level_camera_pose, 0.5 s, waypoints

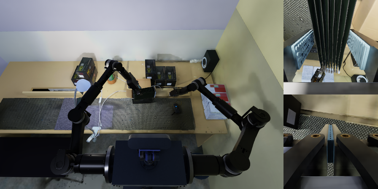R 232 1154 707, -27 89 36, 96 21 20, 0. L -28 1031 676, 37 92 8, -20 -1 98, 50. Camera 1300, -1 85 53, 100 2 0
R558789427473589536596521520000 L493758419537592508480499598050

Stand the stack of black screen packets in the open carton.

L490762427533593513490489599039
